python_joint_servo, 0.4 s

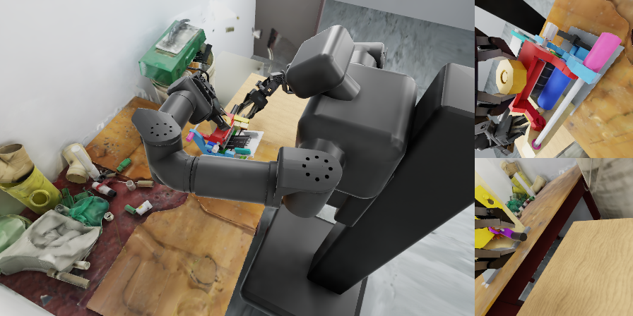R joints 11 -53 8 -90 -165 34 -37, 374 -277 82, 41 70 -59, -78 -6 -62, 33. L joints -96 19 -105 -95 -145 -14 65, 356 -83 241, -38 -31 -87, 62 -78 1, 52. Camera -1 540 1028, 25 -52 -82, -90 -44 0
right.servo_j([0.196, -0.924, 0.144, -1.572, -2.888, 0.599, -0.652])
right.gripper.move(0.033)
left.servo_j([-1.671, 0.324, -1.824, -1.650, -2.537, -0.239, 1.140])
left.gripper.move(0.052)

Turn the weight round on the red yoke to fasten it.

left.servo_j([-1.633, 0.213, -1.836, -1.414, -2.631, 0.136, 1.354])
left.gripper.move(0.049)
